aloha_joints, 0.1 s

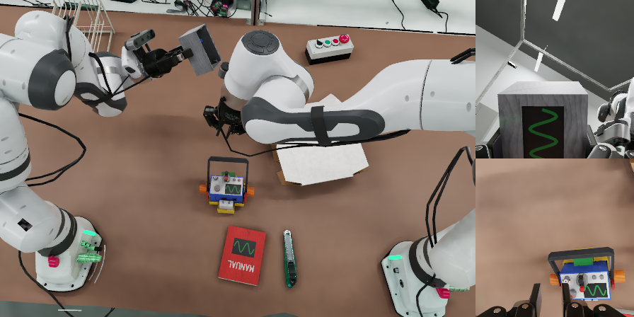R joints 34 12 30 -108 1 130 70, 270 71 280, -1 23 -97, -13 -97 -22, 24. L joints -35 25 23 -131 -121 61 118, 484 164 369, 2 -87 50, -87 23 44, 73. Camera -200 1 1110, 43 3 -90, 8 -100 1
[-0.611, 0.443, 0.395, -2.281, -2.115, 1.060, 2.065, 0.83, 0.586, 0.215, 0.531, -1.892, 0.011, 2.274, 1.230, 0.27]

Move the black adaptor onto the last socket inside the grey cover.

[-0.611, 0.443, 0.395, -2.281, -2.115, 1.060, 2.065, 0.38, 0.630, 0.253, 0.530, -1.891, -0.064, 2.244, 1.271, 0.27]
